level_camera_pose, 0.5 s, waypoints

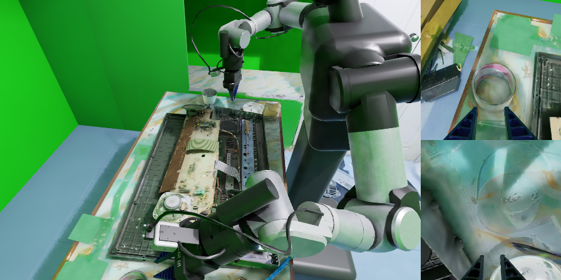R 107 624 965, 0 100 0, 45 0 89, 16. L -109 534 185, -78 62 -8, -11 0 99, 27. Camera 702, 0 68 73, 100 0 0
R527656491500600500545500589016 L473633296422562492489500599027

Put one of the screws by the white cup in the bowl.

R494659493500600500520500598017 L473633296422562492490500599028
